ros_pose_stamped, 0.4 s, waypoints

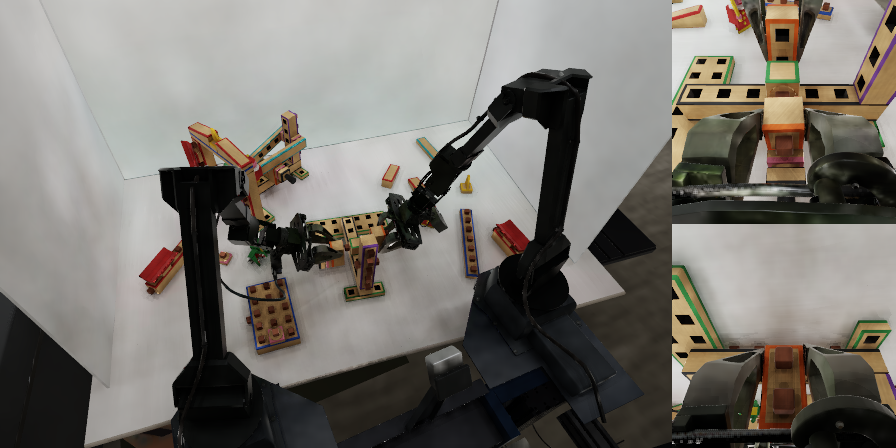R 284 -130 58, 10 48 -87, -98 21 0, 31. L 305 -19 72, -18 -85 -49, -98 20 0, 32. Camera -220 190 828, 60 -24 -76, -38 -92 -1
right_pose: {position: {x: 0.2842, y: -0.1301, z: 0.0575}, orientation: {x: -0.609, y: 0.751, z: 0.159, w: 0.199}}
right_gripper: {position: 0.0310}
left_pose: {position: {x: 0.3053, y: -0.0187, z: 0.0718}, orientation: {x: 0.545, y: -0.668, z: 0.319, w: 0.393}}
left_gripper: {position: 0.0316}

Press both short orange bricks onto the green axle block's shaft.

right_pose: {position: {x: 0.2848, y: -0.1274, z: 0.0583}, orientation: {x: -0.610, y: 0.750, z: 0.160, w: 0.200}}
right_gripper: {position: 0.0000}
left_pose: {position: {x: 0.3051, y: -0.0200, z: 0.0715}, orientation: {x: 0.542, y: -0.671, z: 0.320, w: 0.392}}
left_gripper: {position: 0.0000}
